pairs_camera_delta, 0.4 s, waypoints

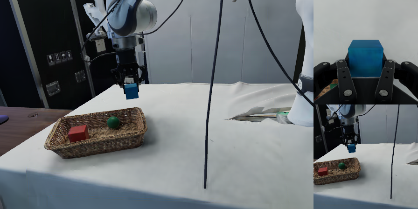R -103 -57 820, 9 92 39, 98 -15 12, 51. Camera 350, -9 -92 -38

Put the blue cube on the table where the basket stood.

position x=+12 y=-19 z=+115 rotation rx=-0.4 ry=-0.1 rz=+0.0 grip=-40
